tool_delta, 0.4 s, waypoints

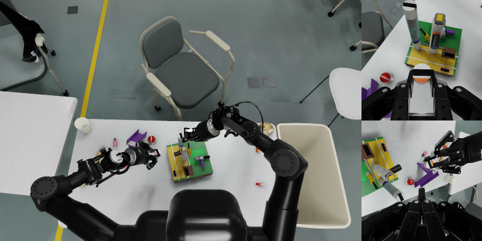R 15 1002 358, -62 78 -1, -78 -62 2, 0. L -117 1123 334, 55 78 31, 47 3 -88, 28. Camera 1372, 0 91 41, 100 0 0

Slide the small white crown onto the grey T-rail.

R500500500500500500500 L558527550480508519472
